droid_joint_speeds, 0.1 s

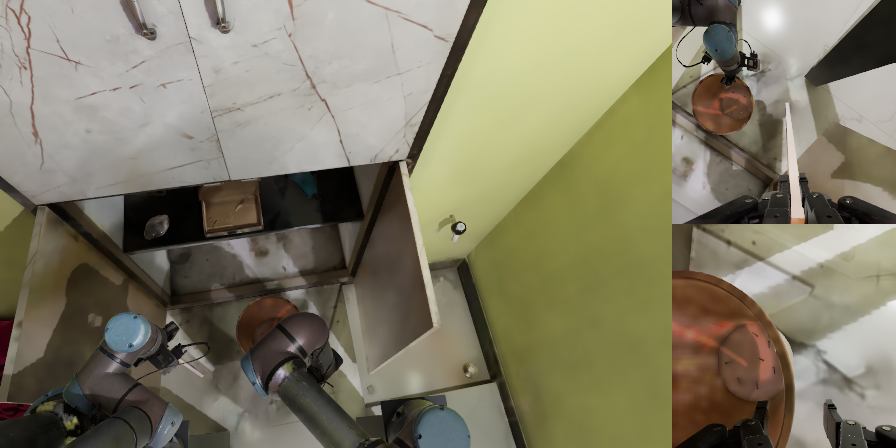R joints 129 28 75 -202 -96 -60, 261 42 300, 19 3 -98, -97 -17 -19, 48. L joints 53 -100 163 -153 -86 -76, 260 306 936, 6 5 -100, -64 77 0, 9. Camera 52 -32 2183, 38 -10 -92, -9 -99 7

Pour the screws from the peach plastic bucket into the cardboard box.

[-0.06, 0.45, -0.78, 0.32, 0.01, -0.06, 0.46, 0.00, 0.00, 0.00, 0.00, 0.00, 0.00, 1.00]
